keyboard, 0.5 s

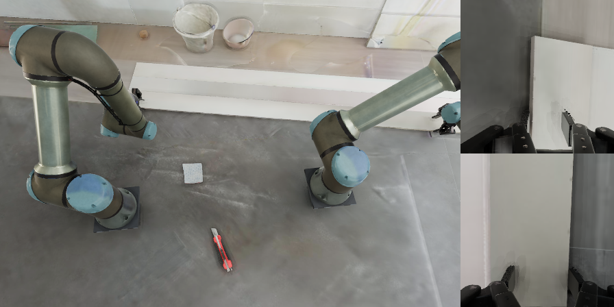R 960 1103 662, 2 97 26, -8 26 -96, 65. L -468 1095 791, 4 86 51, 8 -51 86, 41. Camera 1122, -2 91 42, 100 2 0

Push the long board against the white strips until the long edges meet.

R> d1 w11 L> d1 w17 x1
